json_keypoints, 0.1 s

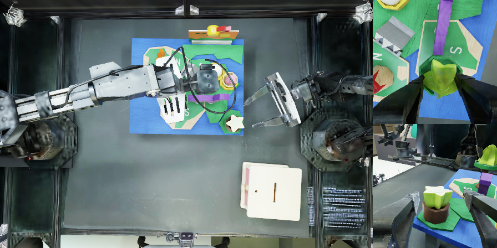R 70 -177 163, -43 90 9, 90 43 7, 56. L 119 23 188, 3 -20 -98, -99 -16 0, 35. Camera 6 -14 861, 5 2 -100, 0 -100 -2
{"right": {"points": [121.8, -284.7, 151.8, 35.5, -193.5, 159.9, 103.7, -160.9, 165.2]}, "left": {"points": [115.1, 47.7, 305.3, 92.2, 18.9, 187.9, 146.2, 27.6, 188.0]}}

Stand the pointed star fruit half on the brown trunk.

{"right": {"points": [121.9, -284.7, 151.7, 35.5, -193.6, 159.9, 104.1, -160.8, 165.2]}, "left": {"points": [115.4, 48.8, 294.9, 109.3, 24.3, 177.1, 129.1, 27.5, 177.1]}}
